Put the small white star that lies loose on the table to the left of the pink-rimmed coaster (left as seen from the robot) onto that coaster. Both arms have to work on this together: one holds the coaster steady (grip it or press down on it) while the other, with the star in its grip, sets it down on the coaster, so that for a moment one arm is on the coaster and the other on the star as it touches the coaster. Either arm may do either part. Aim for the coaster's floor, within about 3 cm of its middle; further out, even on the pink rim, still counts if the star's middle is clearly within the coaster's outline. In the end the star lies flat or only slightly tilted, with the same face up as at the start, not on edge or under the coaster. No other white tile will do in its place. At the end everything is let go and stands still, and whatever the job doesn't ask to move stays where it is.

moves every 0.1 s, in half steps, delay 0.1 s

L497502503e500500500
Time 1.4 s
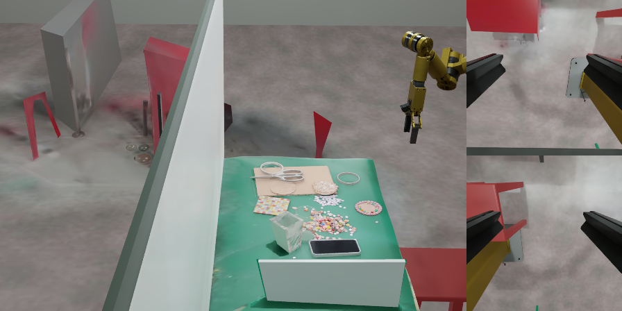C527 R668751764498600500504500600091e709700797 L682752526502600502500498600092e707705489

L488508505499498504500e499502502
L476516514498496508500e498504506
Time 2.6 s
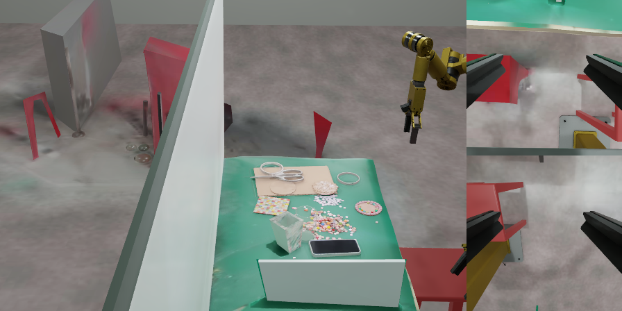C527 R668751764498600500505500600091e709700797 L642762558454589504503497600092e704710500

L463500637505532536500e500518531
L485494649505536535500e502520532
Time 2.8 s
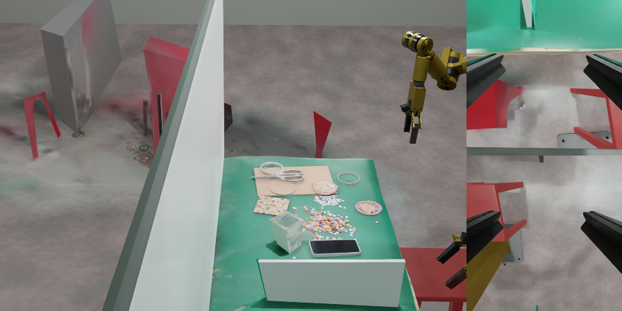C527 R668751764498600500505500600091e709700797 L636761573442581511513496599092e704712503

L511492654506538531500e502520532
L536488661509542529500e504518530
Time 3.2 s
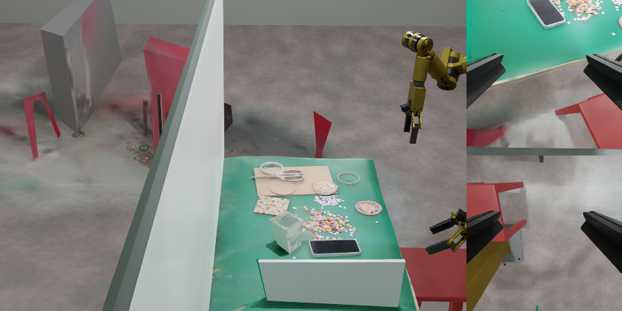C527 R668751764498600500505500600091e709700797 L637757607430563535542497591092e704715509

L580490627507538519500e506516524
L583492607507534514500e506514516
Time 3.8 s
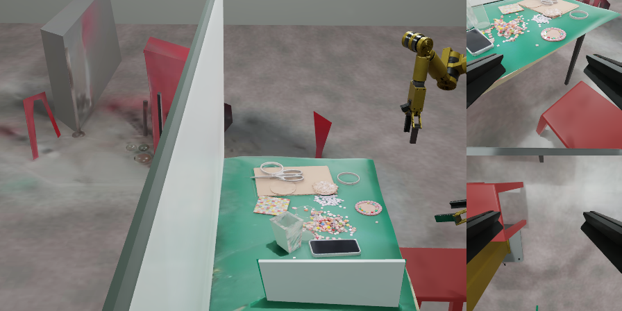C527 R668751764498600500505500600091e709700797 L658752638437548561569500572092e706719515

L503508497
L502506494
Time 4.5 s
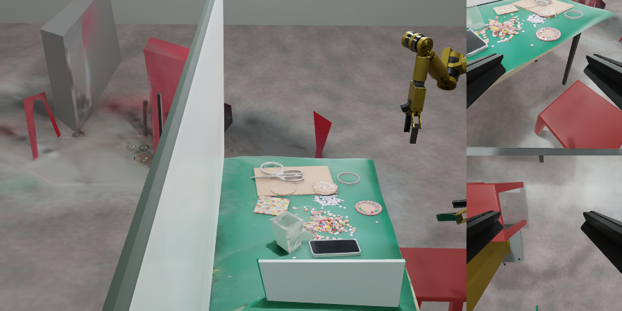C527 R668751764498600500505500600091e709700797 L659753639438548562571500571092e706719515

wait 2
R492504492e499502496
R472518466497498505500e493510480
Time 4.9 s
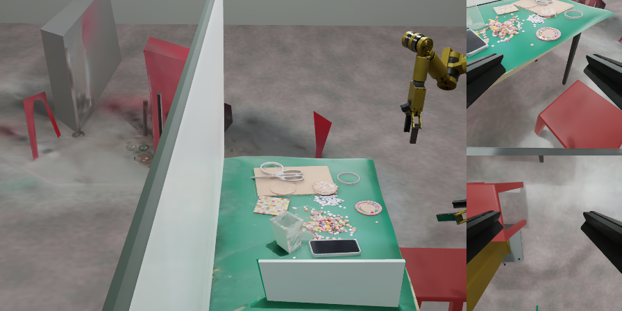C527 R668752764498600500505500600091e709700797 L659753639438548562571500571092e706719515

R448532430491496510500e490522460
R430546398491492512500e484528438
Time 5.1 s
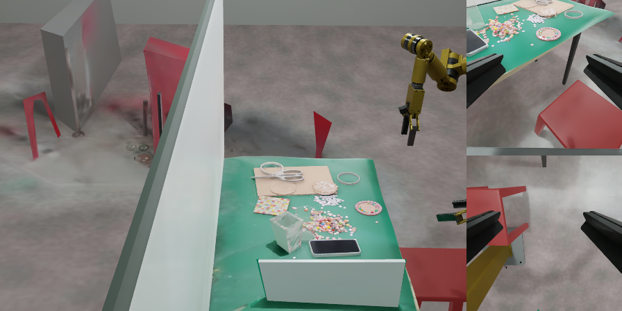C527 R663753759495600498504502600091e708701794 L659753639438548562571500571092e706719515

R415554370490490514500e481530418
R407556347491486518500e480532404
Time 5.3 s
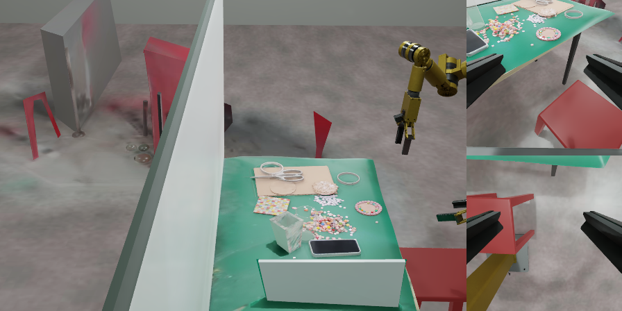C527 R655759748490599495501505600091e707705788 L659753639438548562571500571092e706719514

R407554328494482523500e485530394
R411546315495480528500e489526387
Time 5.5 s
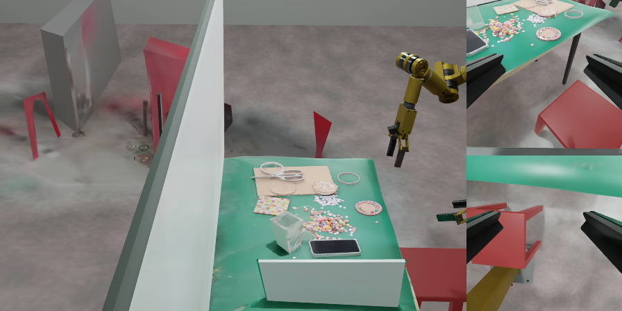C527 R644765733482598492496508600091e705708778 L659753639438548562571500571092e706719514

R421534309496476530500e494520384
R433520308498472531500e499512386
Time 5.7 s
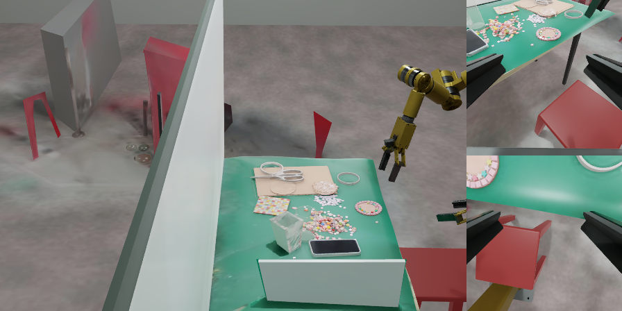C527 R634770714472595489487508599091e704710767 L659753639438548562571500571092e706719514

R450504317500472529500e502504393
R462492326500474529500e506500402
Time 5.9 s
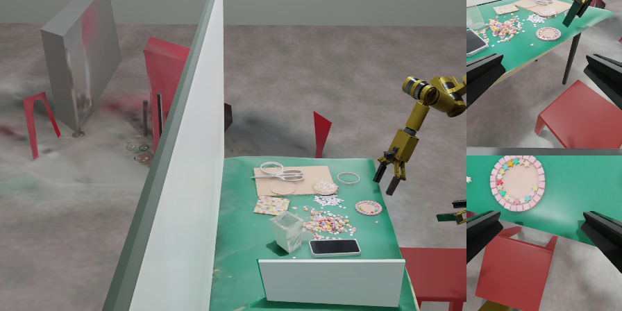C527 R626771695462591486477506597091e704712756 L659753639438548562571500571092e706719514

R474482350501476527500e509498422
R485482384501480521500e508496440
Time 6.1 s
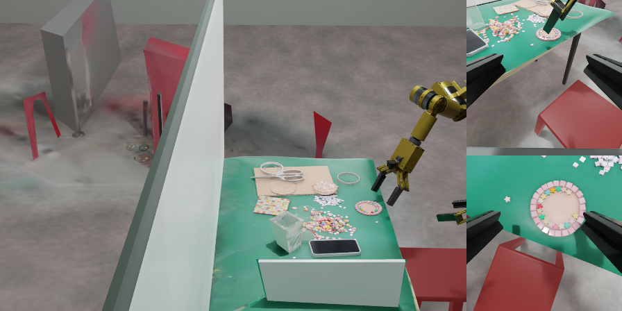C527 R622770679453587482468502595091e705712746 L659753639438548562571500571092e706719514

R496486429499488512500e505498464
R501496471e502498484
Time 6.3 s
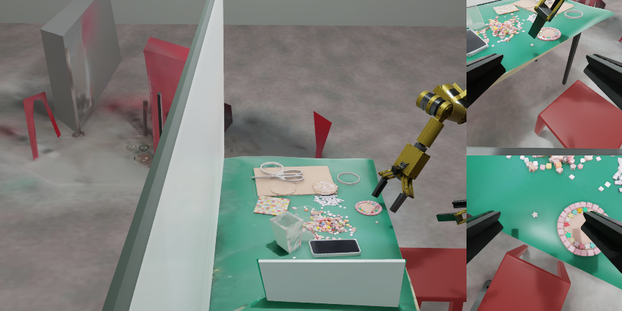C527 R620768668449583479462500592091e705711741 L659753639438548562571500571092e706719514

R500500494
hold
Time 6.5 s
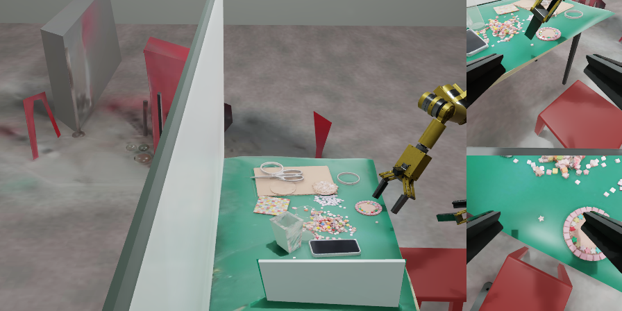C527 R620768666448583478461499592091e706711740 L659753639438548562571500571092e706719514

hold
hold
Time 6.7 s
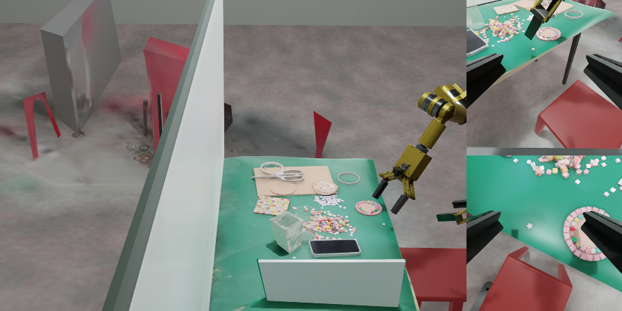C527 R620768666448583478461499592091e706711740 L659753639438548562571500571092e706719514

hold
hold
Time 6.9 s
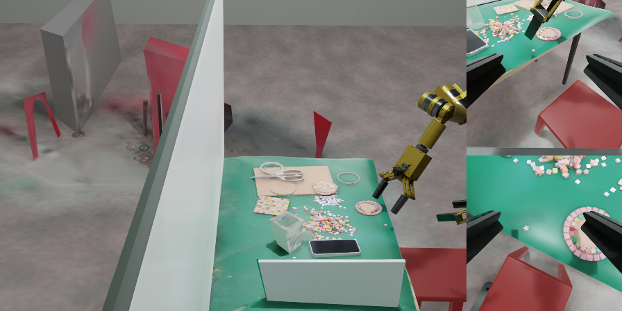C527 R620768666448583478461499592091e706711740 L659753639438548562571500571092e706719514

R507516488500502500500e506504487
R520542464500504500500e519512466
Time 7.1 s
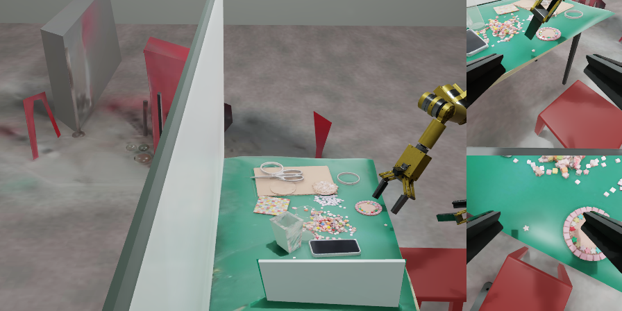C527 R620768666448583479461499592091e706712739 L659753639438548562571500571092e706719514

R526548455501504498500e523514461
R520528470e513506475
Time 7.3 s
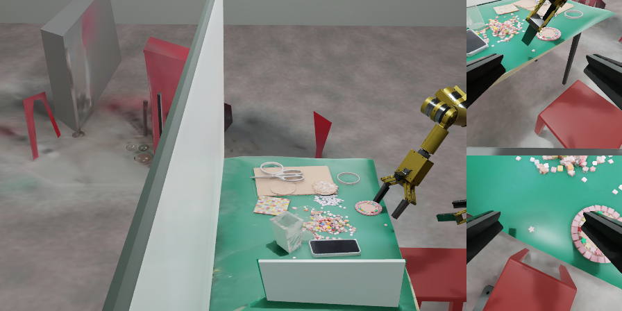C527 R621772662447582480463499593091e707713737 L659753639438548562571500571092e706719514

R509508490
hold
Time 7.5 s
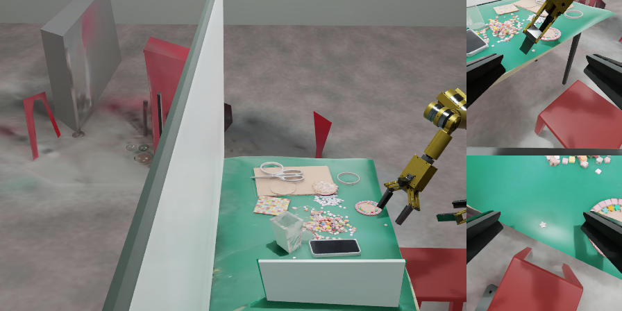C527 R623774659448583480463499593091e709713734 L659753639438548562571500571092e706719514

hold
hold
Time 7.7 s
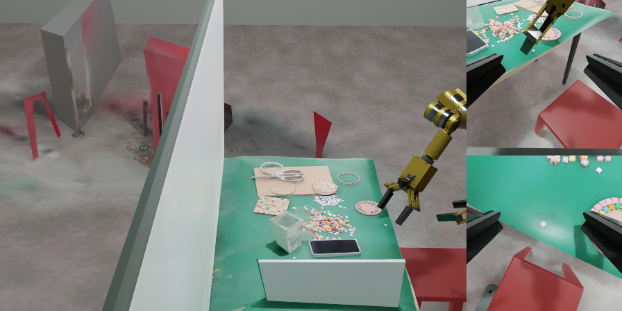C527 R623774659448583480463499593091e709713734 L659753639438548562571500571092e706719514

hold
R500502500500500500460 L499500502500500500460
R502504501500500500460 L500500500500500500460
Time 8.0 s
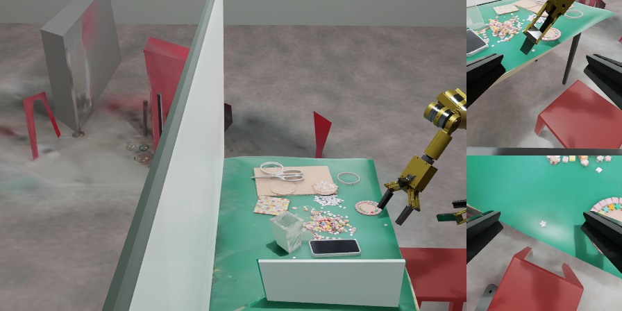C527 R623774659448583480463499593086e709713734 L659753639438548562571500571087e706719514

R501504502500500500460 L500500500500500500460
R501504502500500500460 L500500500500498500460e512514503
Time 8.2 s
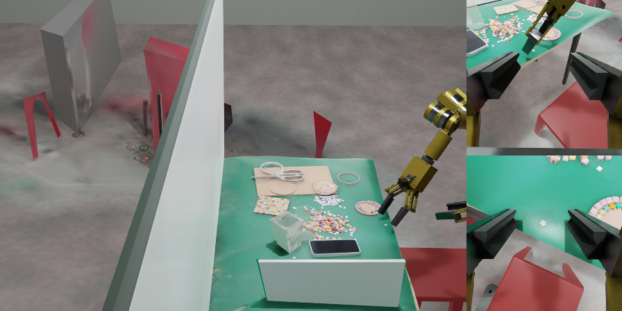C527 R624775660448583480463499593054e709713734 L659753639438548562571500571054e706719515

R501504502500500500475 L500500500500500500460e516516502
R502504501500500500488 L503502503501500498468
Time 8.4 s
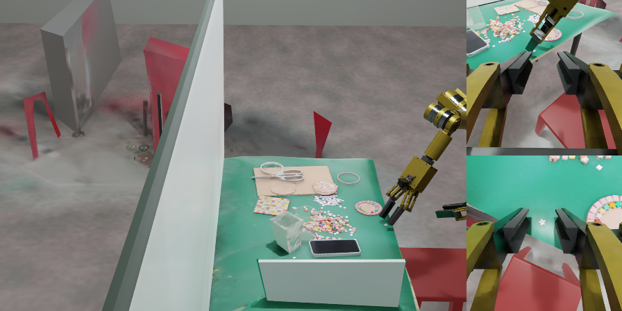C527 R624775660448583480463499593027e709714735 L659753639438548562571500571023e707720515

R500504500 L499500498500498500487
R500504500
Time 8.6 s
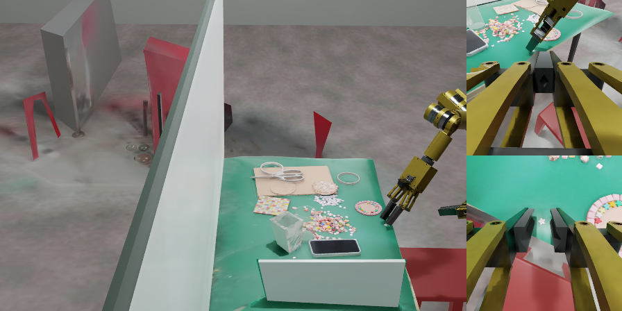C527 R624776660448583480463499593020e709714735 L660753639438548562571500571000e708721515

R500504500
R498504499
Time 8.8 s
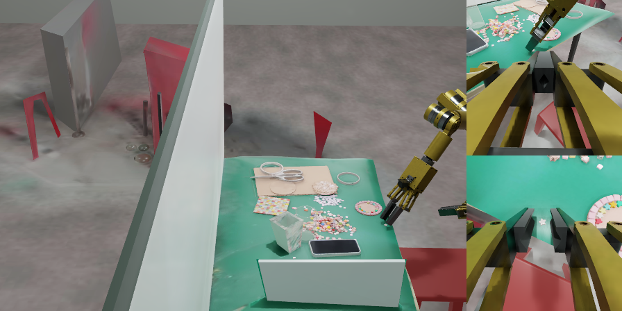C527 R624776660448583480463499593020e709714735 L660753639438548562570499571000e708721515

R498504499 Le518516501
R500506500 Le520518501
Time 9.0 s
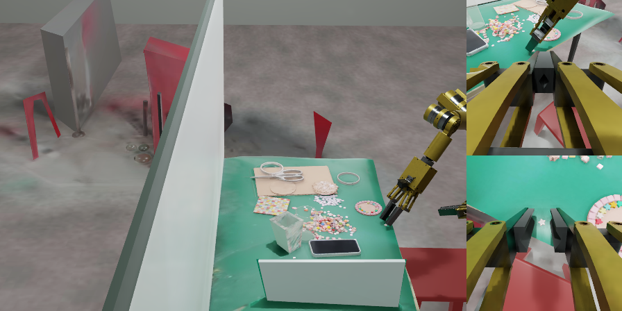C527 R623776660448583480463499593020e709714735 L659753639438548562570500571000e708721515

R500506500 L504504501
hold
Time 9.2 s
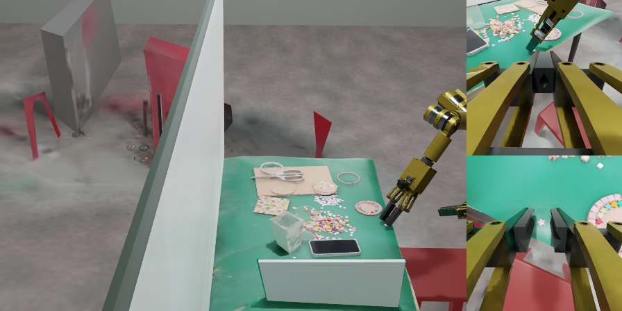C527 R623777660448583480463499593020e709714735 L660753639438548562570500571000e710723515

hold
hold
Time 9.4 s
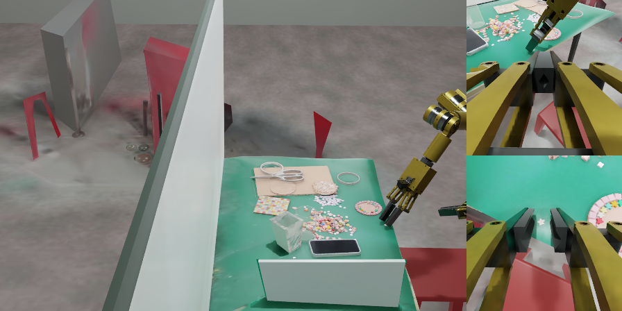C527 R623777660448583480463499593020e709714735 L660753639438548562570499571000e710723515

hold
hold
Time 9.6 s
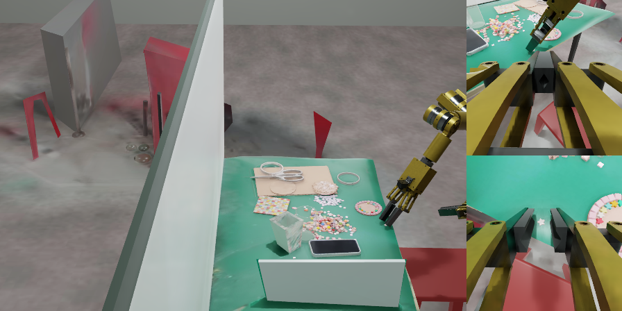C527 R623777660448583480463499593020e709714735 L660753639438548562570499571000e710723515

hold
hold
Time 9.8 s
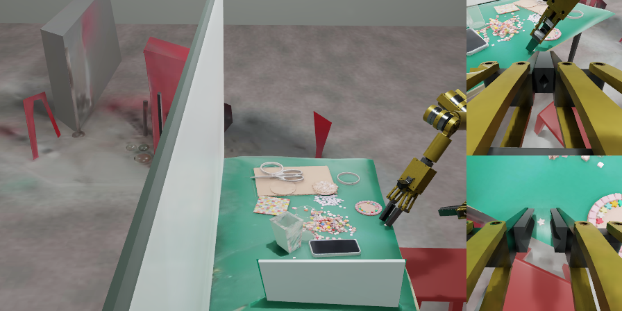C527 R623777660448583480463499593020e709714735 L660753639438548562570499571000e710723515

hold
R501500498
hold
R501502498
R499502498
R498504499
hold
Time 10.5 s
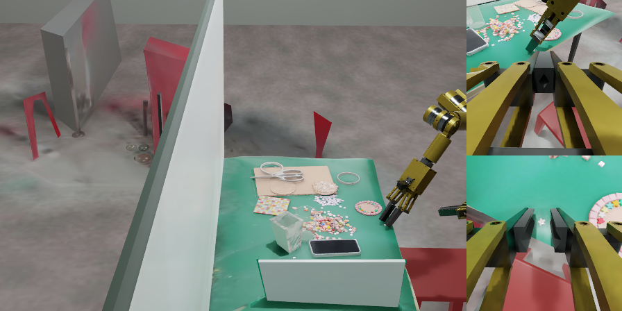C527 R623777660448583480463499593020e709714735 L660753639438548562570499571000e710723515

R500502500
R501502498
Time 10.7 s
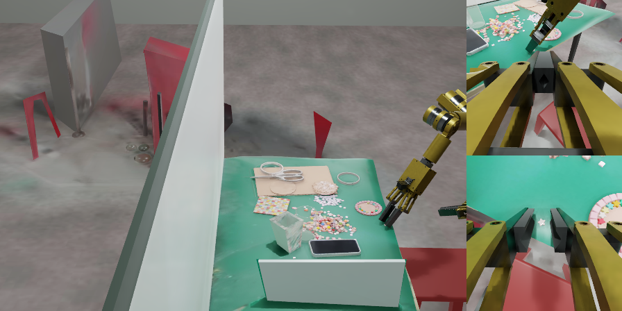C527 R623778660448583480463499593020e709714734 L660753639438548562570499571000e710723515

R501504498
hold
R500502500
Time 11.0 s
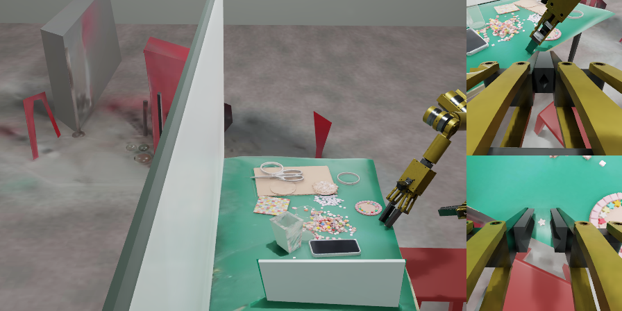C527 R623778660448583480463499593020e710714734 L660753639438548562570499571000e710723515

R498502499
R498504499
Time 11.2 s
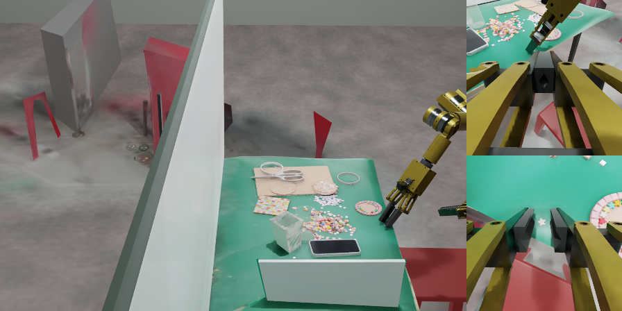C527 R623778660448583480463499593020e710714734 L660753639438548562570499571000e710723515

R500500500
hold
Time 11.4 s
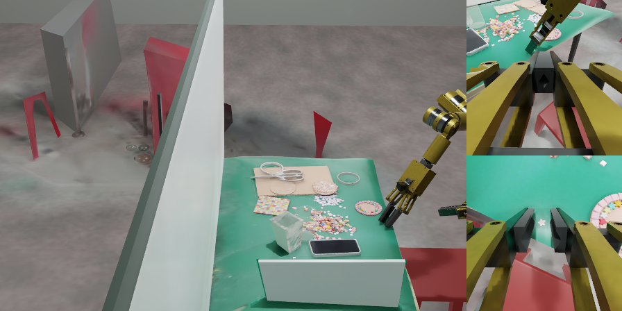C527 R623778660447583480463499593020e710714734 L660753639438548562570499571000e710723515

hold
hold
R500502500500500500487
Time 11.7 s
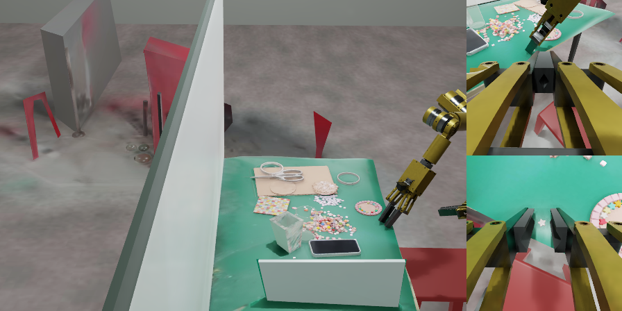C527 R623778659447583480463499593020e710714734 L660753639438548562570499571000e710723515

R500500500500500500487
R502502501500500500491
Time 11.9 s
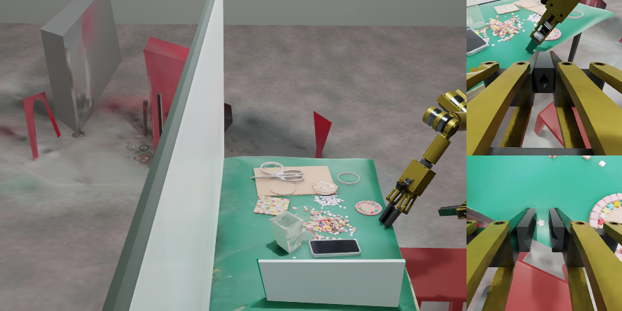C527 R623778660447583480463499593013e710714734 L660753639438548562570499571000e710723515

hold
hold
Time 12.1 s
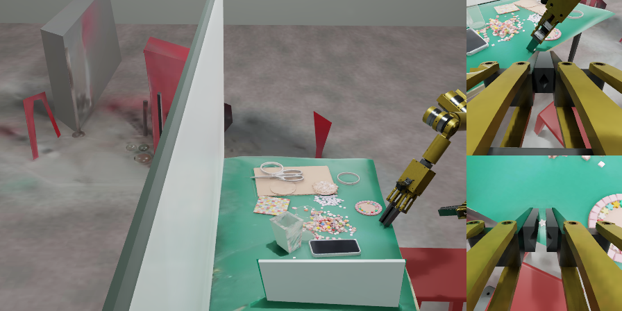C527 R622778660447583480463499593009e710714734 L660753639438548562570499571000e710723515

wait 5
R500490500
R500482500
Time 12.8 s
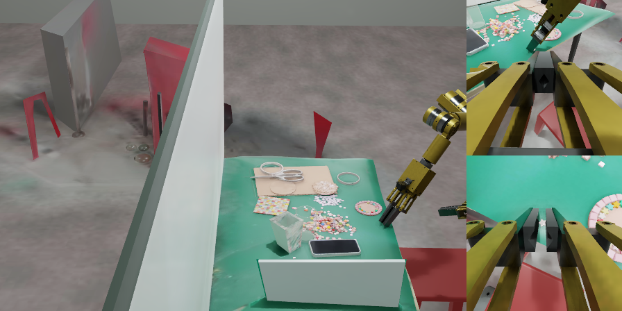C527 R623778660447583480463499593009e710714734 L660753639438548562570499571000e710723515

R499472504
R496466507
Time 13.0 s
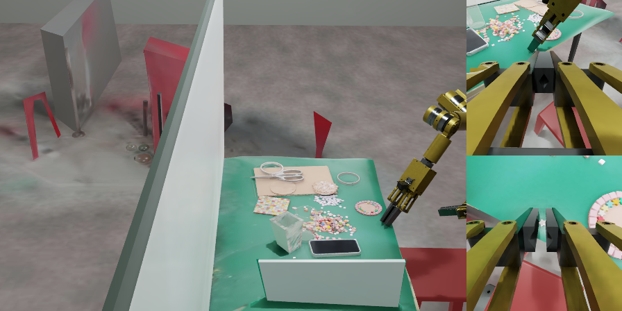C527 R624777660448583480463499593009e709714735 L660753639438548562570499571000e710723515

R494478507
R496490501
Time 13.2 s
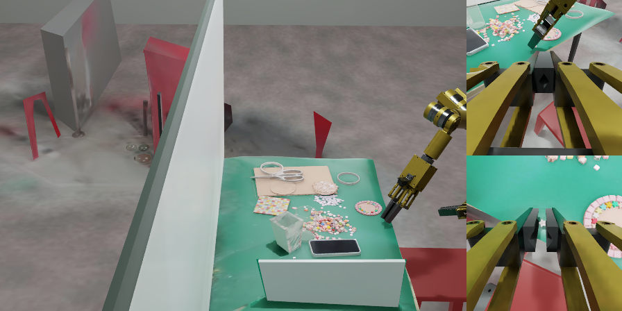C527 R624774661448583480463499593009e709713735 L660753639438548562570499571000e710723515

hold
hold
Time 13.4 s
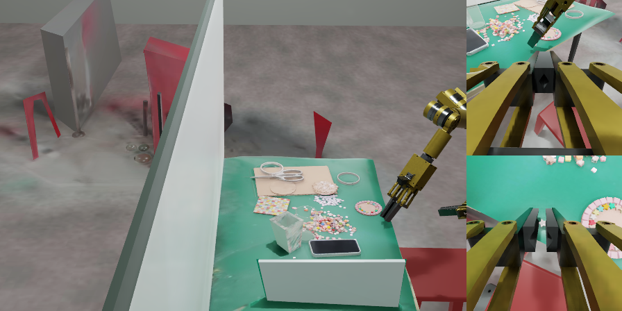C527 R623774661448583480463499593009e708713735 L660753639438548562570499571000e710723515

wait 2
R493500517501500498500e497498503
R479502556504502493500e493496511
R464502596508502486500e486492515
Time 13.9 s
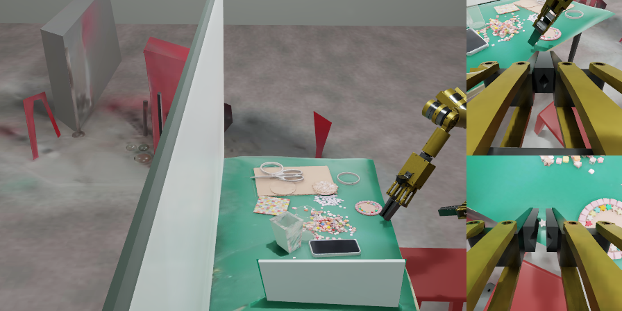C527 R622773664449584481463498593009e708713736 L660753639438548562570499571000e710723515

R462502610507502483500e483488518
R472498598504502486500e484490521
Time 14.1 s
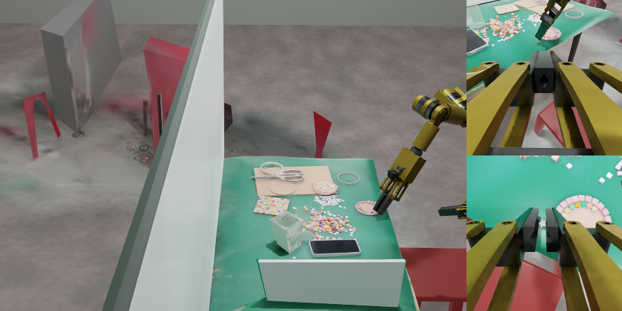C527 R619774674454587484462497593009e706712738 L660753639438548562570499571000e710723515

R482498568501502490500e490494516
R490498528e496496507
